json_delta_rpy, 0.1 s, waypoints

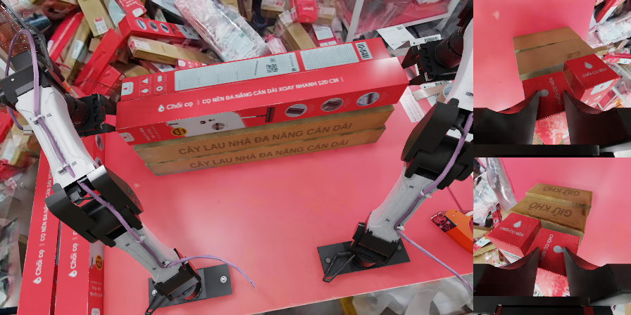R 347 -391 246, 34 3 -94, -94 4 -34, 40. L 376 322 247, 33 -5 -94, 94 -4 33, 38. Camera -109 30 853, 47 2 -88, -16 -98 -10

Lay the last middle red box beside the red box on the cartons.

{"right": {"position": {"x": 7.4, "y": 29.0, "z": 7.4}, "rotation": {"roll": 4.6, "pitch": -1.9, "yaw": 2.4}, "grip": 0.44}, "left": {"position": {"x": 3.3, "y": -28.6, "z": 7.8}, "rotation": {"roll": -4.7, "pitch": -1.3, "yaw": -2.7}}}
